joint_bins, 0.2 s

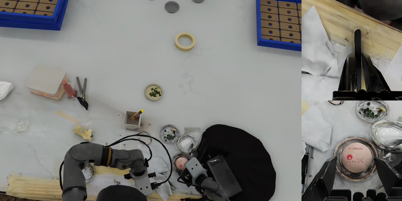R joints 9 -68 23 -17 43 8 19, 229 -174 26, 54 51 -67, 70 -72 1, 59. L joints -75 31 -92 -10 -10 10 -66, 137 -19 20, -41 -17 -89, -39 92 0, 10. Camera 39 -40 1030, 42 2 -91, 11 -99 2

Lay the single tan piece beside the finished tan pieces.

123 115 127 133 126 124 154 184 130 137 137 134 116 126 128 12
